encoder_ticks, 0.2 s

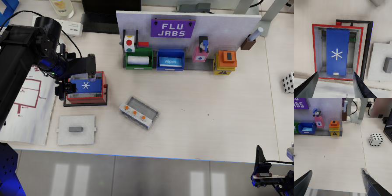R joints -1 25 34 -36 -6 -4, 233 -295 208, 87 7 -50, 9 -100 1, 83. L joints -5 121 108 -72 11 78, 425 246 93, 3 -18 -98, -99 -15 0, 56. Camera 162 13 759, 31 1 -95, 5 -100 1
2033,2336,2438,1636,1978,1999,83,1993,3427,3276,1232,2168,2931,56

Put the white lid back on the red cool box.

2033,2336,2438,1636,1978,1999,84,1988,3349,3245,1175,2144,2708,56
